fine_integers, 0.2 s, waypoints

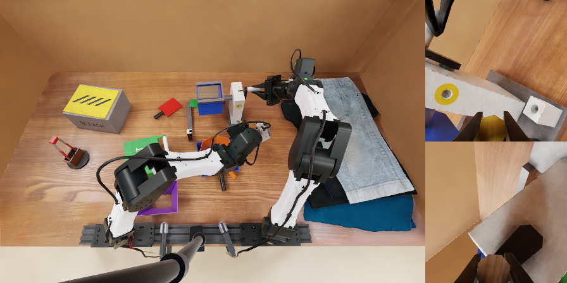R 502 -216 182, 50 70 -50, -65 -7 -76, 18. L 371 -173 132, 89 -27 -37, -46 -49 -74, 16. Camera -48 -50 805, 46 0 -89, 0 -100 0
50173,-21556,18200,-17702,11186,-704,1763,37059,-17338,13229,-19210,13444,-15056,1637

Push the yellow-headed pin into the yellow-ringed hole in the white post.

50178,-21556,18201,-17701,11189,-703,1360,35657,-17157,15036,-16179,15307,-15017,0
